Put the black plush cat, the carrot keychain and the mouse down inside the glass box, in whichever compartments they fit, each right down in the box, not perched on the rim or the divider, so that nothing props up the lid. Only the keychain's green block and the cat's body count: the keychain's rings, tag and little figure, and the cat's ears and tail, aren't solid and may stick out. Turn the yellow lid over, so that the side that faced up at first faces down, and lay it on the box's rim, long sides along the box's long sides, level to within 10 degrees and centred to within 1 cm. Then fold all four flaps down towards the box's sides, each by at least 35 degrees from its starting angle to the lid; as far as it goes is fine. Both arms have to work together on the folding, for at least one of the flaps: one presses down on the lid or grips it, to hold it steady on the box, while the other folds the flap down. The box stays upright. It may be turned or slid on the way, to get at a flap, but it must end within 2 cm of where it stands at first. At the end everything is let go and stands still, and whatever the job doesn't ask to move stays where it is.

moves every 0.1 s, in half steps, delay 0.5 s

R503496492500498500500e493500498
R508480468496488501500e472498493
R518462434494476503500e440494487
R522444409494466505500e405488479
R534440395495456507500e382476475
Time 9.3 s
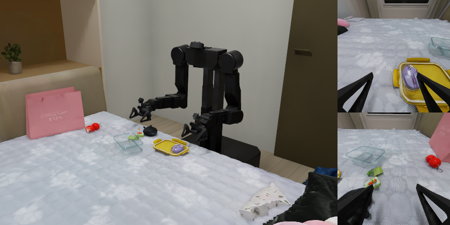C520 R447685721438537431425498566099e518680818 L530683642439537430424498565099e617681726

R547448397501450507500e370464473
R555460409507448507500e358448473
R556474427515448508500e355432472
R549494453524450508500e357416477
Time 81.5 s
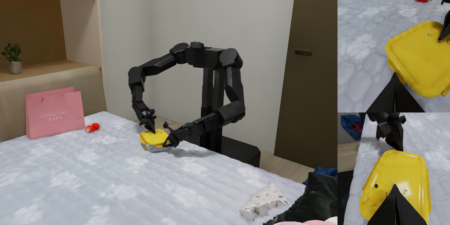C520 R481688674547560435419500441000e446616767 L493695645426564518524501597000e599644658

R495510507
R494510508
R494510508
R494510508
R495510507
R495510507 L497498503
R495510507 L495498507
R494510508 L495498507
R493510507 L497498506
R494510508
R494510508
R494510508
R495510507
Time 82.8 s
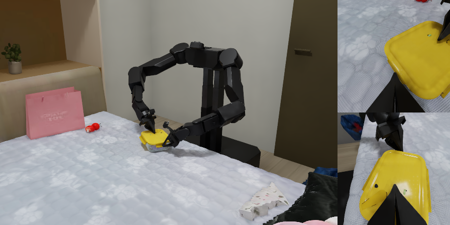C520 R481688674547560435419500441000e446616767 L493695645426564518524501597000e599644659

R495510507
R495510507
R494510508
R494510508
R495510507
R495510507
R494510508
R494510508 L505496487
R494510508 L510494475
R495510507 L526486466
R495510507 L540480458
R495510507 L560468483
R493510507 L576462503497494500500
R493510507 L579464533
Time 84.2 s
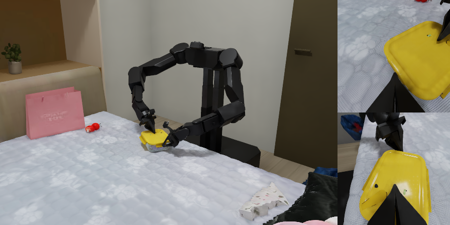C520 R481688675547560435419500441000e446616767 L493695646426564518524501597000e599644659

R493510507 L567472547
R493510507 L534470555
R493510507 L512476557
R493510507 L499488561
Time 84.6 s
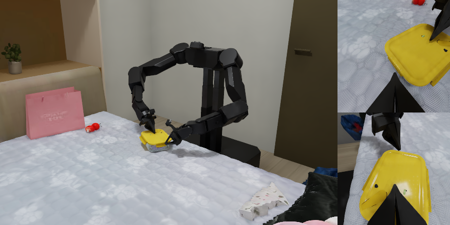C520 R481688675547560435419500441000e446616767 L498691646425563520525499597000e604643658

R493510507 L494496562
R493510507 L491512546
R493510507 L488526538
R493510507 L493536507
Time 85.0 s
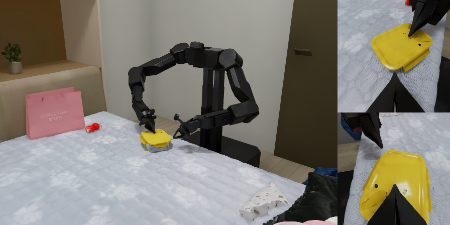C520 R481688675547560435419500441000e446616767 L508687658426564520525499597000e618645662

R493510507 L498540491
R493510507 L494538476497496494500
R493510507 L493536471497496494500e482494489
R493510507 L490524474
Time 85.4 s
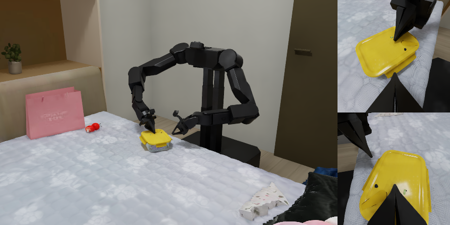C520 R481688675547560435419500441000e446616767 L506688670425563519525500597000e619650665

R493510507 L489512470496496496500
R493510507 L494508470497496497500
R494510508 L498506474
R493510507 L504504475497494497500
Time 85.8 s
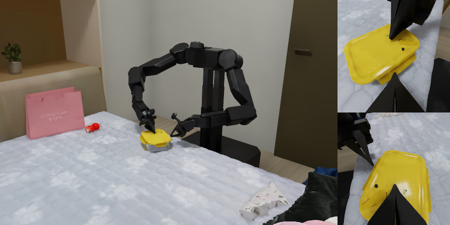C520 R481688675547560435419500441000e446616767 L504693672425563520526500597000e616652667

R494510508 L502504476497496497500
R493510507 L502502479
R493510507 L502502479
R493510507 L504502480
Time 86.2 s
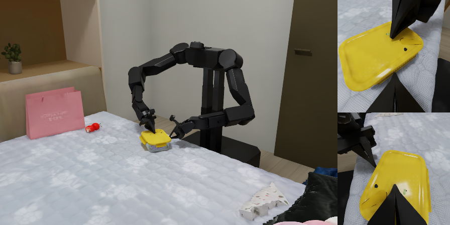C520 R481688675547560435419500441000e446616767 L502695672425563521526499597000e614652666

R493510507 L505502485
R494510508 L502500487
R494510508 L500500492
R494510508 L500500494
